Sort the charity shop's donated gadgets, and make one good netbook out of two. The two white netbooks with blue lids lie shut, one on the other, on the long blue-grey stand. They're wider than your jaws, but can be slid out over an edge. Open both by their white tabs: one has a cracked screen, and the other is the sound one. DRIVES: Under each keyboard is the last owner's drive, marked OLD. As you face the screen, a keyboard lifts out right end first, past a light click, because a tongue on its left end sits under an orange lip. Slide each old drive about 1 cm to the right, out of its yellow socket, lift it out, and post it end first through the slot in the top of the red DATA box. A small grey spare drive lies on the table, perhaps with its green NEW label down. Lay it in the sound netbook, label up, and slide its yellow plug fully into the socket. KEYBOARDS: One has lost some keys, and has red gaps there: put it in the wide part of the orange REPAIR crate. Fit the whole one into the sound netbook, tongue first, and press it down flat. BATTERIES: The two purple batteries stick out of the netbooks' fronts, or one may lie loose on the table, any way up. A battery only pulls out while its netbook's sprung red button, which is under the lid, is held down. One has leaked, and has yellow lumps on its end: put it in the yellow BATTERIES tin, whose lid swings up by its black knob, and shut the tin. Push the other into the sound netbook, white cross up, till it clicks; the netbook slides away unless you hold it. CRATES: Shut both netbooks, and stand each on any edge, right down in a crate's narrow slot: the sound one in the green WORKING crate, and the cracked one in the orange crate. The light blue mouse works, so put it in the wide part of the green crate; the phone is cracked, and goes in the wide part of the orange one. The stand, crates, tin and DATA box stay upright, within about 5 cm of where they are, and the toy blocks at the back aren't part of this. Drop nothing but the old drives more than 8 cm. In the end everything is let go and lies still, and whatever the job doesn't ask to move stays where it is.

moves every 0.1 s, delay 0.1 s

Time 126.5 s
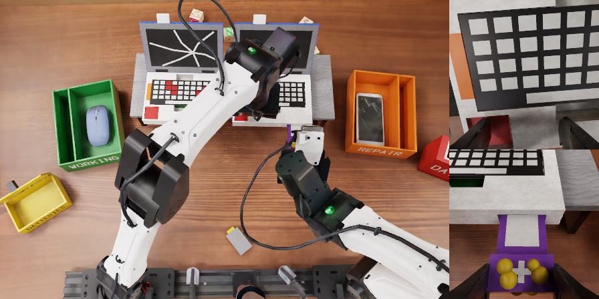C572 R536699318502558581600501497044 L513695336505599514599496488053

R501500492 L498512495496500502500
R501500483 L497512495496500502500
R501500479 L498512495497500502500
R501500481 L498512495497500502500
R500500485 L498512495497500502500
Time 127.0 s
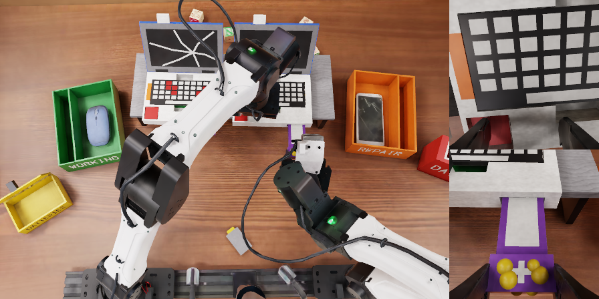C572 R536699312501558581600500498044 L513695336505599514599496488053

R500500492 L497512495496500502500
R501500494 L497512495497500502500
R500499494 L498512495497500502500
R499499493 L497512495497500502500
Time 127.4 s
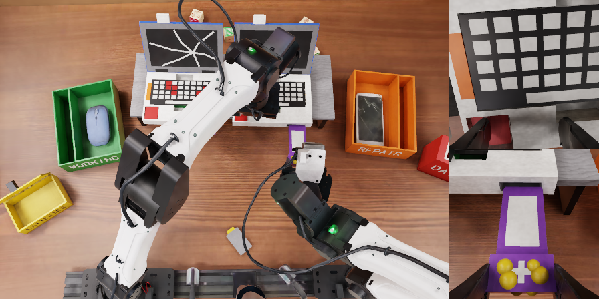C572 R537699308502559581600500497044 L513695336505599514599496488053

R499498493 L497512495497500502500
R499498493 L497512495497500502500
R499497494 L498512495497500502500
R499497498 L497512495496500502500
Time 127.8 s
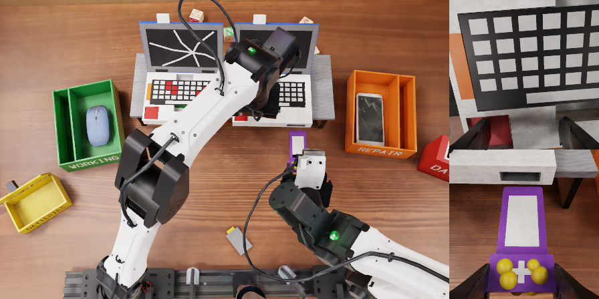C572 R537700305502559581600500498044 L513695336505599514599496488053

R499497500 L498512495496500502500
R499498501 L498512495497500502500
L498512495497500502500
L498512495497500502500
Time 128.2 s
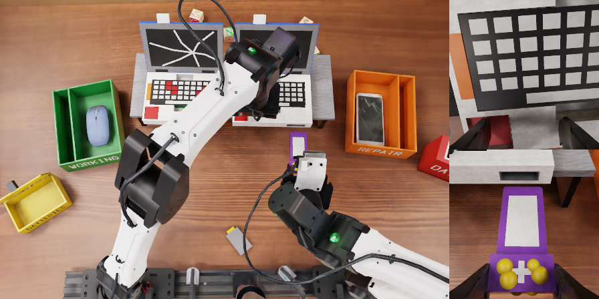C572 R537699305502558581600501497044 L513695336505599514599496488053

L497512495497500502500
L498512495497500502500
L497512495496500502500
L497512495496500502500
L498512495497500502500
R487500500501494500490 L498497496500500499500
R476502499502488501490 L498482496503500497500
R473504498501486500490 L498474497505500496500
R472510495500483497490 L496460497508500494500
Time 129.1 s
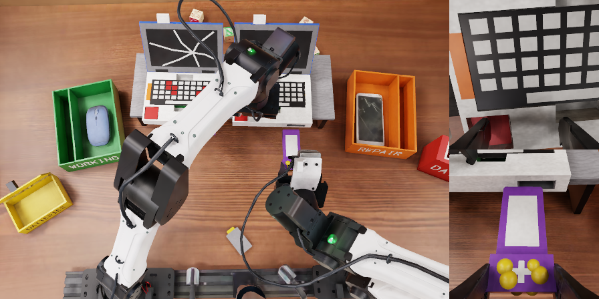C572 R532698306496555584600505502044 L513695336506599514599496488053

R467512495500480496490 L495446498511499492500
R472511494499482496490 L496446499512498491500
R469513493499480495490 L487453495508491492500
R462511493500477497490 L476467489503483494500
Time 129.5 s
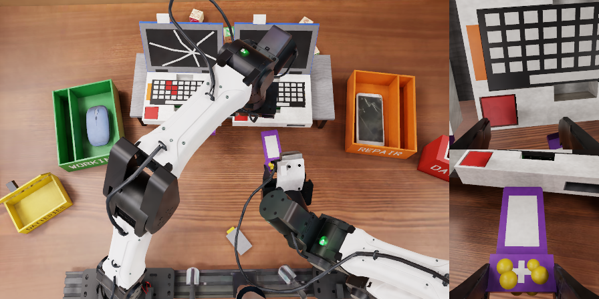C572 R522699306483552584598505517044 L511688334509598518599493489053

R456513492500474496490 L468479485499477495500
R455515490500472495490 L463484484497474495500
R454515490501472495490 L460483484497472495512
R452513490501471496490 L460482483498472494512
